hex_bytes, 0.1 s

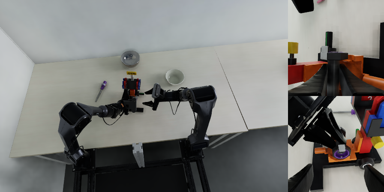R 0 898 467, -88 45 17, 19 2 98, 68. L -88 929 480, 41 64 65, -3 72 -69, 16. Camera 998, -1 88 47, 100 1 0

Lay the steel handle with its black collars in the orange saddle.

8008008008008008004DE7FC80B7F3800800800FFF
